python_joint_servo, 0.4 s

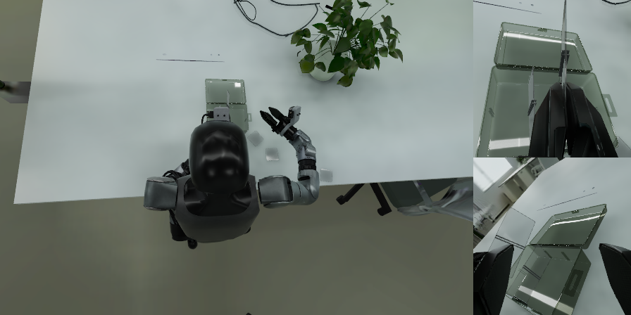R joints -14 -47 -3 12 69 20 48, 318 -200 128, 74 66 -10, 49 -64 -59, 67. L joints -30 -1 -40 -18 -41 34 60, 307 -53 119, 89 -20 -42, -11 -97 24, 1. Camera -70 53 926, 25 -16 -95, -4 -99 16
right.servo_j([-0.244, -0.815, -0.044, 0.216, 1.200, 0.348, 0.842])
right.gripper.move(0.067)
left.servo_j([-0.525, -0.019, -0.702, -0.319, -0.720, 0.600, 1.055])
left.gripper.move(0.001)

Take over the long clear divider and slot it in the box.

right.servo_j([-0.238, -0.860, -0.062, 0.285, 1.181, 0.341, 0.905])
right.gripper.move(0.068)
left.servo_j([-0.597, -0.030, -0.719, -0.270, -0.816, 0.607, 1.171])
left.gripper.move(0.000)
